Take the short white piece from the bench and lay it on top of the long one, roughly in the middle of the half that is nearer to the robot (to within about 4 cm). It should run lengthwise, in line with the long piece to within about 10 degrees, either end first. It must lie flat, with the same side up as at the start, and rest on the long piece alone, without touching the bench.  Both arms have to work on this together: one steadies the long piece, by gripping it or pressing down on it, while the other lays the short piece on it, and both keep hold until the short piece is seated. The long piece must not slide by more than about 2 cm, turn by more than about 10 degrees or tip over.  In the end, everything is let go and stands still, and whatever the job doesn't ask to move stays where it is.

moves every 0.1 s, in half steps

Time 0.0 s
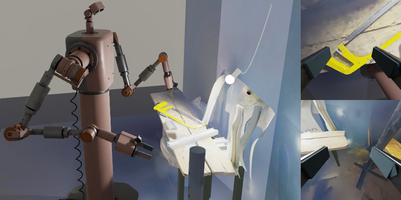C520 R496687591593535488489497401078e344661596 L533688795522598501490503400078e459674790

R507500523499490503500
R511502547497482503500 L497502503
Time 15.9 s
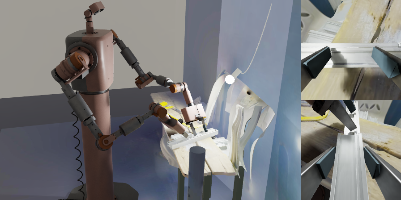C520 R542703671558572539556500417049e439673591 L569708686532582452417500445078e491650785

L500504500
L500506500
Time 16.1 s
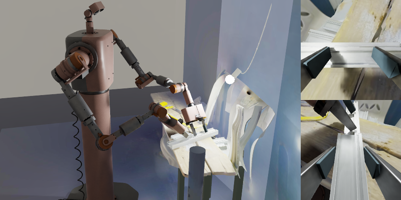C520 R542703671558572539556500417049e439673591 L569708686532582452417500445078e492650785

L500506500e508494504
L500506500e506494504
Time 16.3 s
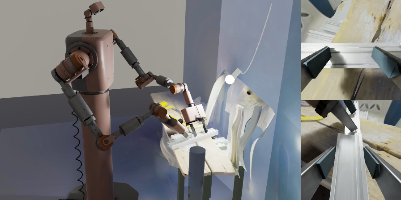C520 R542703671558572539556500417049e439673591 L569708685532581451416500445078e492650785

L501506502
L499506503
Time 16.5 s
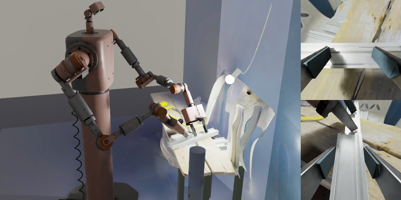C520 R542703671558572539556500417049e439673591 L569708685532581451417500445078e492649785

L497508503
L498508505
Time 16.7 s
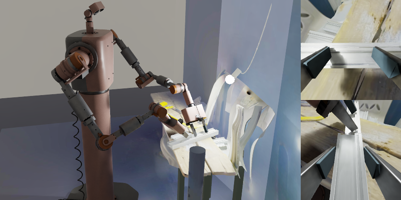C520 R542703671558572539556500417049e439673591 L569708685533581451417500445078e492649785

L497506503
L497508503
L497508503
L497506503
L500500500
hold
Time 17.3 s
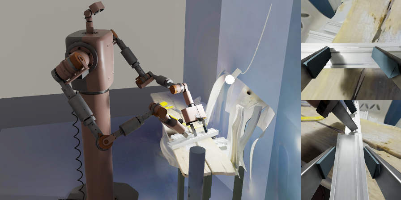C520 R542703671558572539556500417049e439673591 L569708685533581451417500445078e492649785

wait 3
R501502497500502500490
R504506494
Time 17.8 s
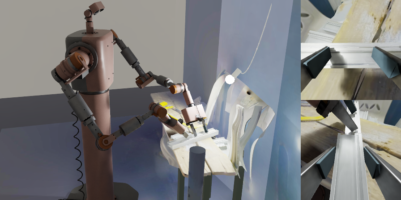C520 R542703671558571539556500417049e439674591 L569708685532581451417500445078e492649785

R505508492500502500490
R505508492
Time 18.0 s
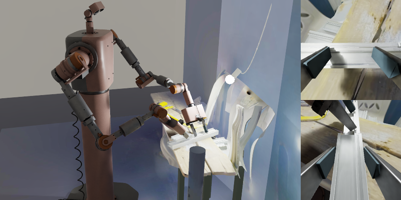C520 R542703670558571539555500417049e438674591 L569708685532581451417500445078e492649785

R502510495
R499512498
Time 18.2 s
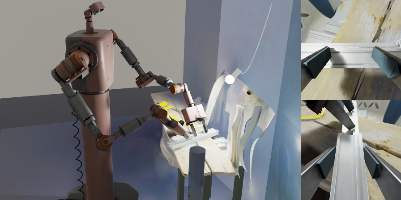C520 R543704670559571539555500416049e438674591 L569708685532581451417500445078e492649785

R499514498 L499504503
R500514500
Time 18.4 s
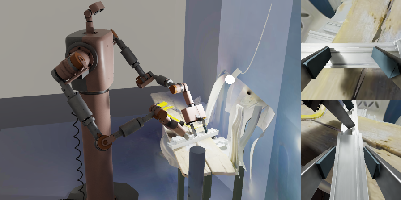C520 R543705669559571539555500416049e438674591 L569708685532581451417500445078e492649785

R500512500
R500512500
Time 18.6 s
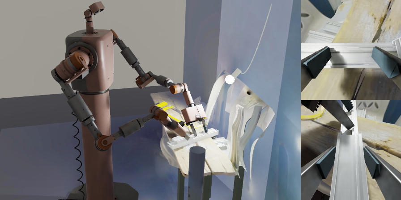C520 R544705670559571539555500416049e438674591 L569708685532581451417500445078e492649785

R499516498
R500500500
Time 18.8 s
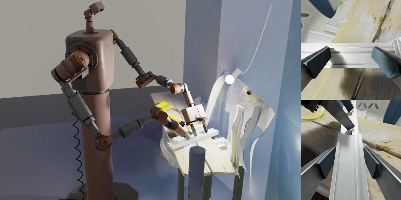C520 R544706670560570539555500417049e437674591 L569708685532581451417500445078e492649785

R500500500
R500504500
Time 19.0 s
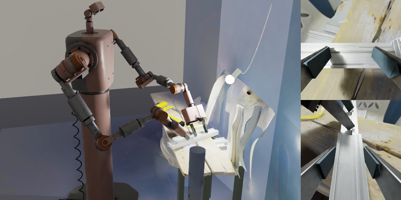C520 R544705670559570539555500416049e438674591 L569708685532581451417500445078e492649785

hold
R497504499
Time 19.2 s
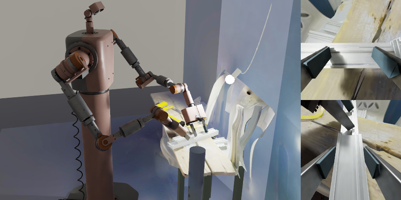C520 R544705670559570539555500416049e438674591 L569708685532581451417500445078e492649785

R497504499
R497504499
R499502498500500500530
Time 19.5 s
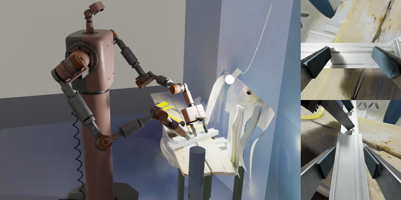C520 R544706670559571539555500416053e438674591 L569708685532581451417500445078e492649785

R499502498500500500530
R498502501500500500521
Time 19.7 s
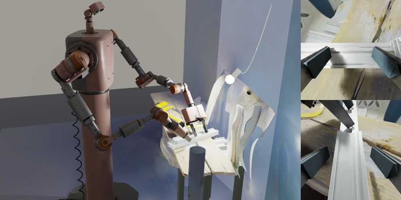C520 R544707669559571539555500416078e438674591 L569708685532581451417500445078e492649785

hold
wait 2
R486482490 L490482512
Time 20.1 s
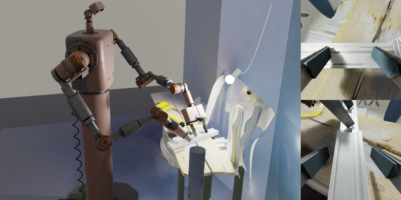C520 R543706669559571539555500416078e437674591 L569708686532581452417500445078e492649786

R471464481 L484460525
R455442470 L476434539
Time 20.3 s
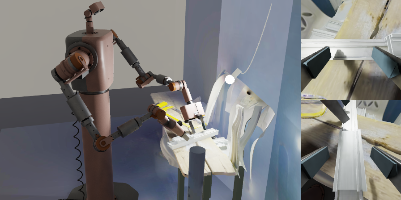C520 R539702667558572538555500417078e436674588 L567704689532582452417500445078e492650790

R443426462 L470414545
R447432462 L472422545
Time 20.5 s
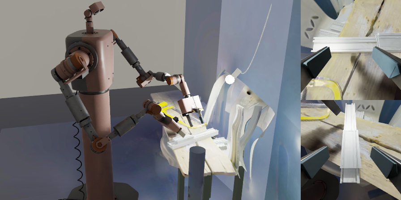C520 R533695663558572538555500417078e433674584 L563695694532582452417500445078e493650796

R457442469 L478436538
R477468483 L488462519
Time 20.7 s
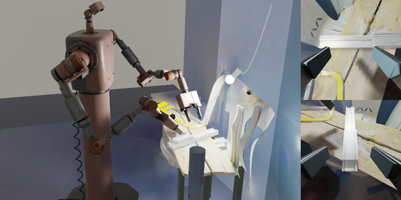C520 R529690660559571538555500417078e432673582 L561690698532582452416500445078e493650799

R494490496 L498488505e493508503
Le492508496
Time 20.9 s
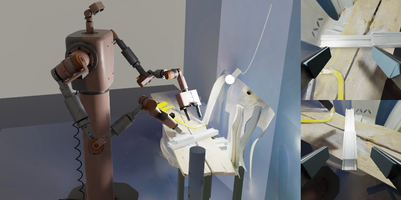C520 R529689660559571538555500416078e432673581 L561690698532582452417500445078e493651800

hold
hold
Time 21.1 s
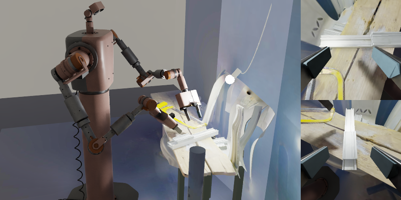C520 R529689660559571538555500416078e432673581 L561690698532582452417500445078e492651800

hold
hold
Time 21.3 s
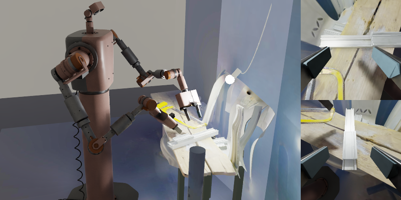C520 R529689660559571538555500416078e432673581 L561690698532582452417500445078e492651800

hold
hold
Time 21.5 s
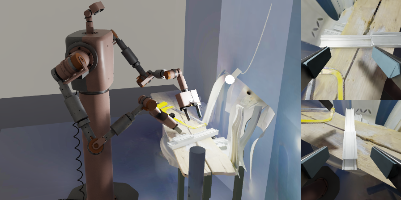C520 R529689660559571538555500416078e432673581 L561689698532582452417500445078e492651800

hold
hold
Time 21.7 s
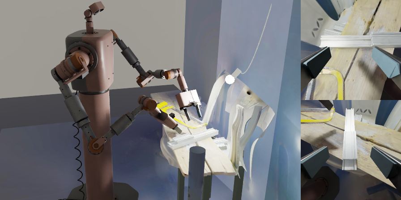C520 R529689660559571538555500416078e432673581 L561689698532582452417500445078e492651800

hold
hold
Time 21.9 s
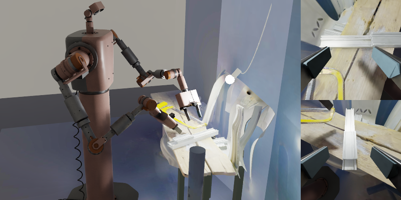C520 R529689660559571538555500416078e432673581 L561689698532582452417500445078e492651799

hold
hold
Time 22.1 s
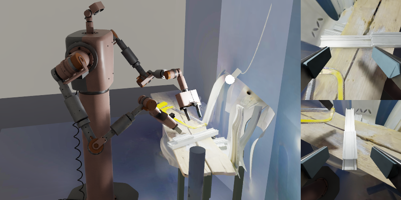C520 R529689660559571538555500416078e432673581 L561689698532582452417500445078e492651799

done
